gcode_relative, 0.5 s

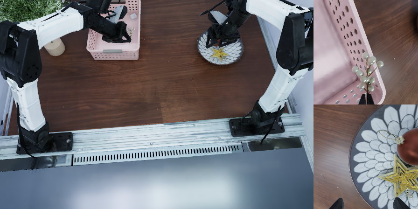R 326 -278 95, 1 32 -95, 22 -93 -31, 57. L 374 67 106, 12 -60 -79, -40 -76 52, 2. Camera -231 -8 843, 39 -2 -92, -8 -100 -1

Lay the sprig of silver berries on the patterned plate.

T1 G91 G1 X-9.2 Y35.7 Z23.7 A14.7 B-11.3 C7.6 S46.7
T2 G91 G1 X-28.9 Y-11.0 Z24.5 A-12.3 B-8.6 C-7.9 S0.0
